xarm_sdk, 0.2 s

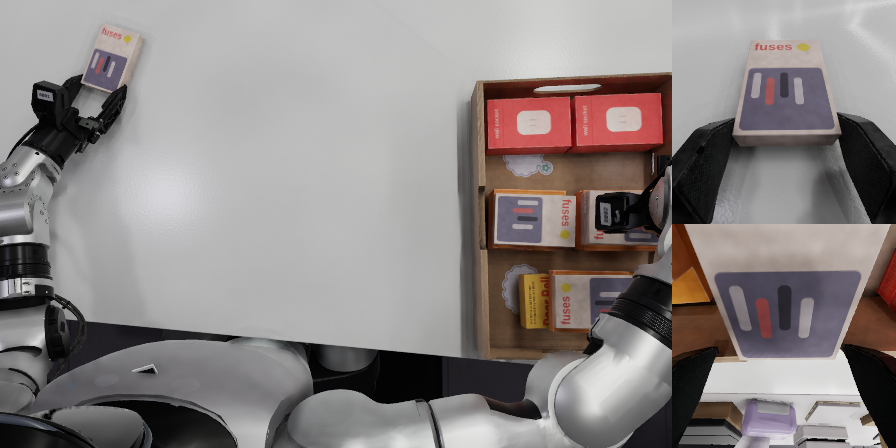R 195 -467 86, -3 -28 -96, 100 -5 -2, 77. L 386 217 15, 84 -30 -46, -32 -95 3, 57. Camera 147 -198 740, 7 13 -99, 1 -99 -13
right.set_servo_cartesian([194.7, -467.2, 85.8, -179.0, 16.3, 87.4])
right.set_gripper_position(838)
left.set_servo_cartesian([386.2, 217.1, 14.7, 175.9, -62.5, -15.1])
left.set_gripper_position(621)

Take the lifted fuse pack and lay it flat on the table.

right.set_servo_cartesian([195.4, -466.5, 85.2, -179.2, 16.2, 87.7])
right.set_gripper_position(850)
left.set_servo_cartesian([385.1, 215.2, 11.9, 176.1, -61.7, -15.5])
left.set_gripper_position(427)
